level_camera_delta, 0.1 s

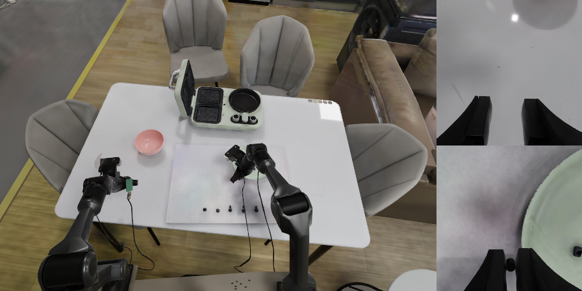R 123 972 511, -15 98 9, 69 4 72, 7. L -338 886 425, -4 88 47, 100 1 8, 24. Camera 1029, 2 83 56, 100 -3 0

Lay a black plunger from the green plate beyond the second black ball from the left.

R453490451503547500496 L500500500500500500499
